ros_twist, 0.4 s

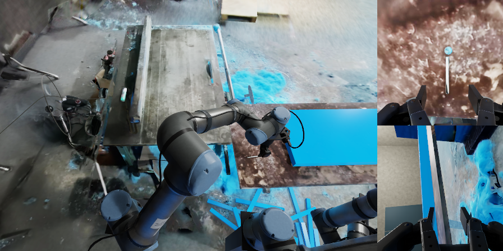R 205 -800 679, 87 -44 -20, -18 9 -98, 40. L 379 -305 746, 0 0 -100, -98 -22 0, 62. Camera -179 24 1732, 56 4 -83, 10 -99 2

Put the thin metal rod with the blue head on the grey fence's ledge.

right_twist: {linear: {x: 0.000, y: 0.000, z: 0.000}, angular: {x: 0.00, y: 0.00, z: 0.00}}
right_gripper: {position: 0.040}
left_twist: {linear: {x: 0.001, y: -0.004, z: -0.011}, angular: {x: 0.00, y: 0.00, z: 0.00}}
left_gripper: {position: 0.063}
